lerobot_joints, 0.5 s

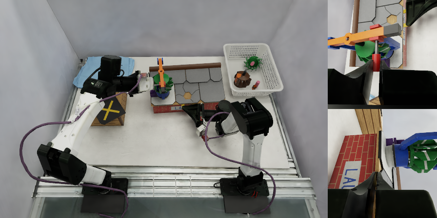R joints 16 120 36 83 -72 -85, 344 -57 105, 5 100 -1, 11 0 99, 3. L joints -18 82 83 -39 43 63, 343 97 300, 34 -82 -45, -86 -7 -50, 14. Camera -157 10 958, 51 3 -86, 1 -100 -4
{"right_j1.pos": 15.9, "right_j2.pos": 120.2, "right_j3.pos": 35.8, "right_j4.pos": 82.9, "right_j5.pos": -72.0, "right_j6.pos": -85.2, "right_grip.pos": 3, "left_j1.pos": -17.6, "left_j2.pos": 82.2, "left_j3.pos": 83.1, "left_j4.pos": -39.4, "left_j5.pos": 43.4, "left_j6.pos": 62.9, "left_grip.pos": 16}

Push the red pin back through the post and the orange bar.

{"right_j1.pos": 15.9, "right_j2.pos": 120.2, "right_j3.pos": 35.8, "right_j4.pos": 82.9, "right_j5.pos": -72.0, "right_j6.pos": -85.2, "right_grip.pos": 0, "left_j1.pos": -22.3, "left_j2.pos": 84.0, "left_j3.pos": 84.4, "left_j4.pos": -34.9, "left_j5.pos": 41.9, "left_j6.pos": 59.4, "left_grip.pos": 0}
